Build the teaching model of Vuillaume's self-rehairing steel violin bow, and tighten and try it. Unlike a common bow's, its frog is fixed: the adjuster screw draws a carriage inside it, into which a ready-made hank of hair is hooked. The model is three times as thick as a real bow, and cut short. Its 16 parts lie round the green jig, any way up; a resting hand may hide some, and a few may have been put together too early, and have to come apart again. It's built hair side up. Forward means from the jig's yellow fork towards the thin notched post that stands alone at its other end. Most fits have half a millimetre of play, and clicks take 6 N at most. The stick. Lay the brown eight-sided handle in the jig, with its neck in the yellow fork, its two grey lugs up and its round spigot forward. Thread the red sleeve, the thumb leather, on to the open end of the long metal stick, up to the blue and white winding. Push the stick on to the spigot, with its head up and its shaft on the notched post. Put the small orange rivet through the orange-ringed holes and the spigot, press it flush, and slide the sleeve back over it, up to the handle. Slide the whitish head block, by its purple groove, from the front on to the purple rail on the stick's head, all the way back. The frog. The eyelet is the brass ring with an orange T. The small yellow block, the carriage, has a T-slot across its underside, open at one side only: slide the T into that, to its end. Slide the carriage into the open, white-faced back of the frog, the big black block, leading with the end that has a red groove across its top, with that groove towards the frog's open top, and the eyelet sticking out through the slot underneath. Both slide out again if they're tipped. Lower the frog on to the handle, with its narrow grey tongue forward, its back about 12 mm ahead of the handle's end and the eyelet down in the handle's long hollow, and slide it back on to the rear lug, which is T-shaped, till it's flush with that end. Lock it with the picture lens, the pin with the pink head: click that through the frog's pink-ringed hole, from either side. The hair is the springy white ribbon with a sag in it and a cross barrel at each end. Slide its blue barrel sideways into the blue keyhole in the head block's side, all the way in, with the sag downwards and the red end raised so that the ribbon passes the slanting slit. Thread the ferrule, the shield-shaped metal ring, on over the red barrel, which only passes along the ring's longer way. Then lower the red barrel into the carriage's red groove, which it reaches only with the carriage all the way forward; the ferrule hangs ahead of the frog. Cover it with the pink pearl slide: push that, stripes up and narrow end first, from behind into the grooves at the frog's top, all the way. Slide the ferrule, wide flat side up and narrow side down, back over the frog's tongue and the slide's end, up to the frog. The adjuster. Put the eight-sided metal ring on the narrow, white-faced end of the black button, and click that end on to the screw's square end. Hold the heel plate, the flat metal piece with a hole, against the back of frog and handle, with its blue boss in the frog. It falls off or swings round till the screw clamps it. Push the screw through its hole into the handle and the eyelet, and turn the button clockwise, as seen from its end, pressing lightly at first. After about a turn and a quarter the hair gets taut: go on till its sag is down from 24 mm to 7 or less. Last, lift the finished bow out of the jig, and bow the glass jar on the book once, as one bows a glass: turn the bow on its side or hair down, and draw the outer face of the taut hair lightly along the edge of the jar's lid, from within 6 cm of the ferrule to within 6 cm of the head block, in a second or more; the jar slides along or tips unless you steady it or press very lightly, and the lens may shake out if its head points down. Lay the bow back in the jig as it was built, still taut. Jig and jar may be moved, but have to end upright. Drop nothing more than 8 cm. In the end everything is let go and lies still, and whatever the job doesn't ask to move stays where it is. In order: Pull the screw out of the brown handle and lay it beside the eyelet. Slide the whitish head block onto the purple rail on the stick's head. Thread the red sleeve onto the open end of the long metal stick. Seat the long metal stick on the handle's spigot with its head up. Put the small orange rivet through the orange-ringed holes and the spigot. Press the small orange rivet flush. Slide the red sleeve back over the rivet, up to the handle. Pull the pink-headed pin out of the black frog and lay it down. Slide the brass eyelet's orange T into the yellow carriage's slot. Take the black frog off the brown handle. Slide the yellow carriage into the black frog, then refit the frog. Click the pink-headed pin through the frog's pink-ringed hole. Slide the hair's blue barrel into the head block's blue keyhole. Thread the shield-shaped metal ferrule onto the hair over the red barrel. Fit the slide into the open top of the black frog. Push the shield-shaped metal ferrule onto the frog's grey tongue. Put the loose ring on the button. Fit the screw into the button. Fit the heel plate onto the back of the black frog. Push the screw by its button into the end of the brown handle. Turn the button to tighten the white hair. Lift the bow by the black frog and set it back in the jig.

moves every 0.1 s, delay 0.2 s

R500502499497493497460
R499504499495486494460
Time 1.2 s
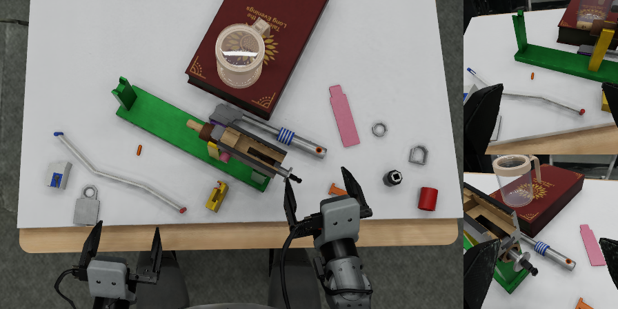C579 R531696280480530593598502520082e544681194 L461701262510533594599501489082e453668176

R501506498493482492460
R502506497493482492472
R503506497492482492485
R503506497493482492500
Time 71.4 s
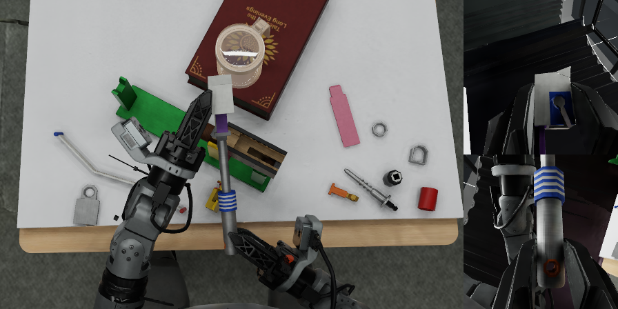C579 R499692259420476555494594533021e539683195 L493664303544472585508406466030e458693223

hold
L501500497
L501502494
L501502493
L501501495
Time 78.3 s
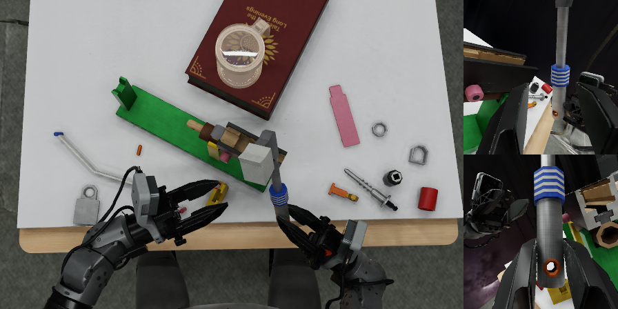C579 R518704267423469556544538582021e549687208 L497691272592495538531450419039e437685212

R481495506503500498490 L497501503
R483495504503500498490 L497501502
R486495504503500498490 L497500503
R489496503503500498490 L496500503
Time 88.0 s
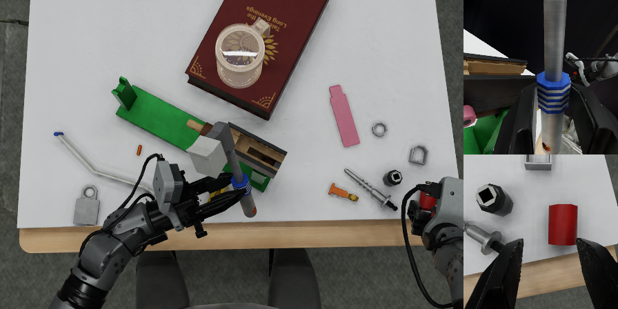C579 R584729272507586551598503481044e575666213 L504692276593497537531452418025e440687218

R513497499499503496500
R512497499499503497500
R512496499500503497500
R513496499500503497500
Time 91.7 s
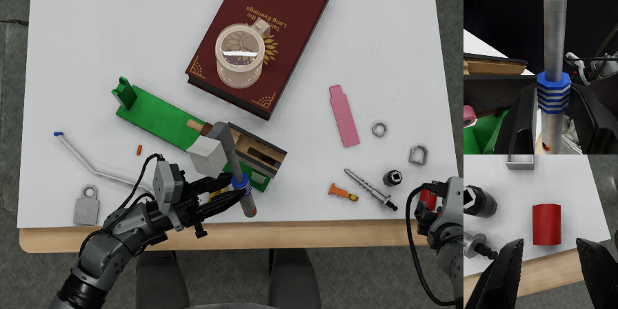C579 R587729272512586549598499478044e575667214 L504692276593497537531451418025e440687218

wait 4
R500506504
R500512507
R500516506500499500500
R500516502
R500511500
R499509500
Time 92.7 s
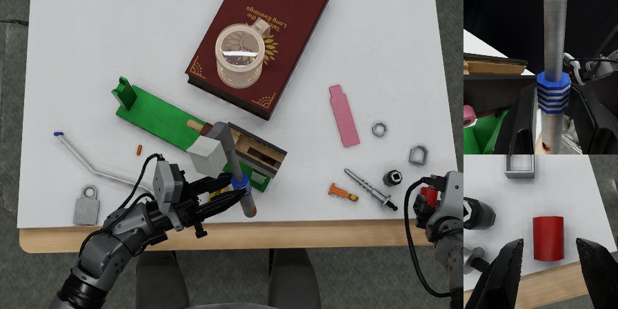C579 R587732275512585551597499477044e574668216 L504692276593497537531451418025e440687218

R499509501
R498510502
R499509501
R499508500
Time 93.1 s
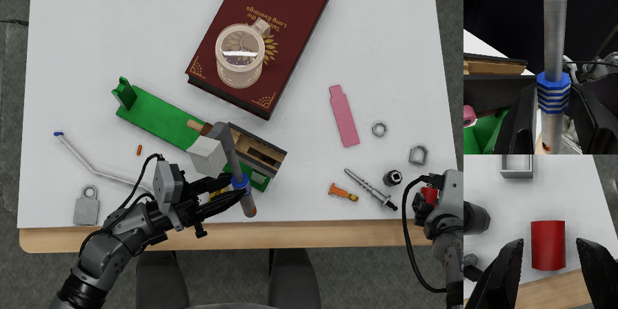C579 R588735276512585551597499478044e573670218 L504692276593497537531451418025e440687218

R499507501
R498506500
R498504499
R497503499499498501460
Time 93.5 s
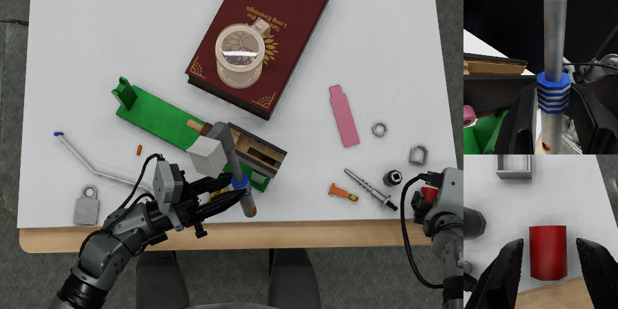C579 R588736277513585551597499477044e572671220 L504692276593497537531451418025e440687218

R497502499499498501460
R498502499499499500471
R498502499499499500473
R498502499499499500473
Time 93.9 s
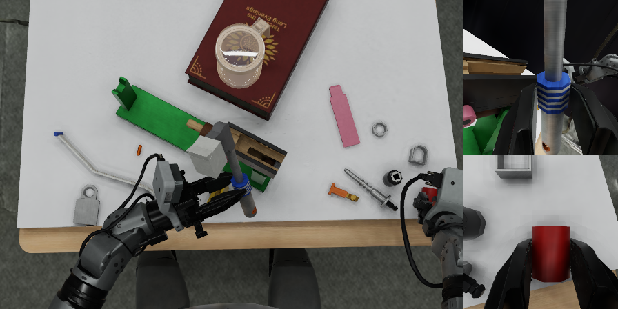C579 R588737277512586550598500478028e572671220 L504692276593497537531451418025e440687218

R497502499499499500473
R498502499
R498502499
R497502499
R498502499
R498502499
R498502499
R498502498
R498502498
R498502498
R498502498
R498502498
R498502498
R498502499
R498501499
R498489498
R498476498
R491467503506495504490
R484463510512490507490
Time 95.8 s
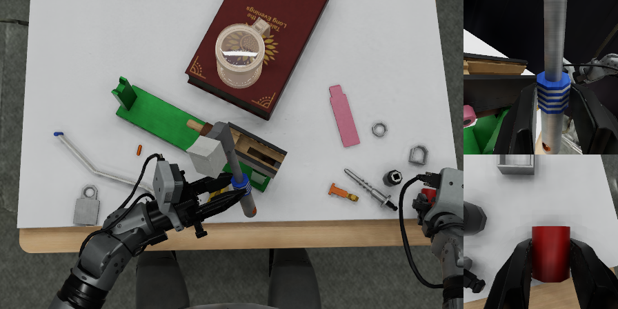C579 R588734275512587548598498480028e573669218 L504692276593497537531451418025e440687218

R479465512516487509490
R478464515517486510490
R477466515518486510490
R477468514517486509490
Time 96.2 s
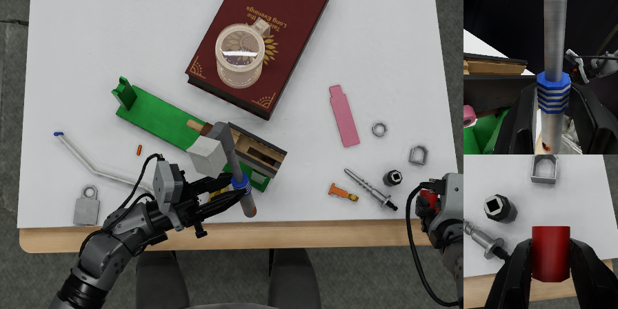C579 R582724275497581559599509494028e576664213 L504692276593497537531451418025e440687218

R477471512517485509490
R478473512517485508490
R478474511517486508490
R476475511516486508490
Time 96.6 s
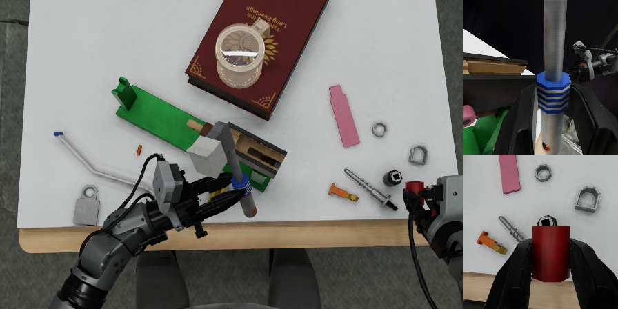C579 R573716278476568569597520514028e576662209 L504692276593497537531451418025e440687218

R476476510516486508490
R476476510516485508490
R476476511516486509490
R476478510515486509490
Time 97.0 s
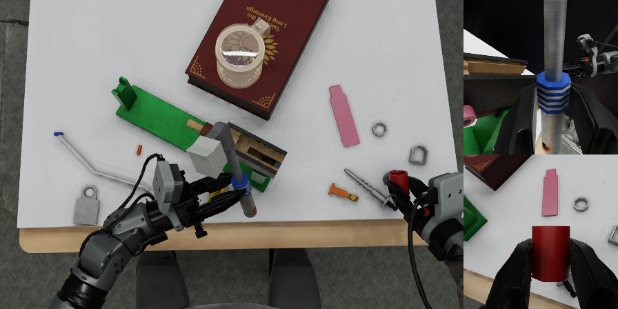C579 R564709281456551574590526535028e575663209 L504692276593497537531451418025e440687218

R476477510514486509490
R477476511514486508490
R477473513514486508490
R477472514514486509490
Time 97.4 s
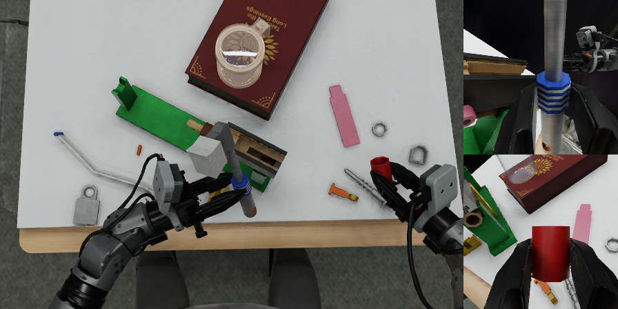C579 R555701285438533571579527555028e574666212 L504692276593497537531451418025e440687218

R486481508509491506490
R495491503504496503490
R500496501
R501496502
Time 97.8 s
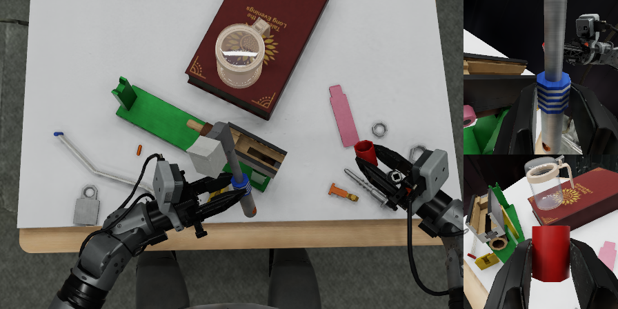C579 R549695288428521566569526568028e574669216 L504692276593497537531451418025e440687218

R501496502
R501496502
R501496502
R501496502
R501496502
R501496502
R501496502
R501497501
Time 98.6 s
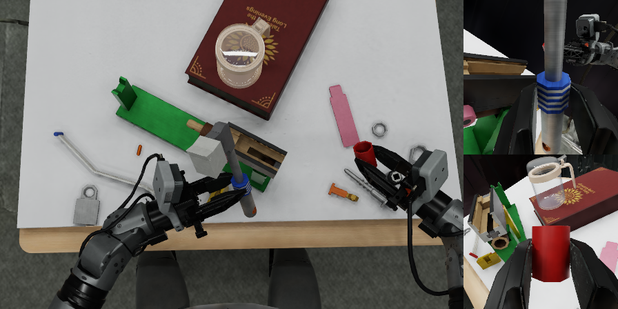C579 R549695288427521566569526568028e574669216 L504692276593497537531451418025e440687218

R501498501
R501498501
R501498501
R501498501
R501498501
R501498501
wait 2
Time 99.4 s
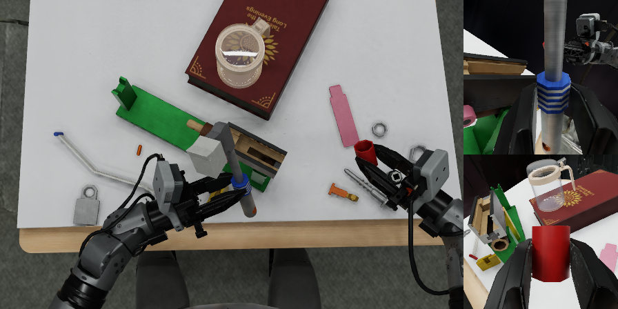C579 R549694289428520566569525568028e574669216 L504692276593497537531451418025e440687219

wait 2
Le488492507
Le478484514
Le475479520
L501499499e479478522
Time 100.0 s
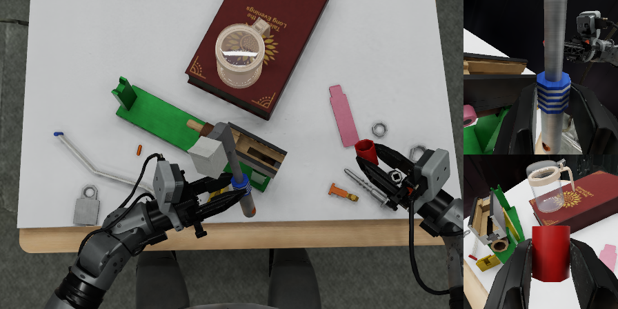C579 R549694289428520566569525568028e574669216 L504692276593498536531453418025e438685220

Le482477524
Le486476527
hold
L499503499
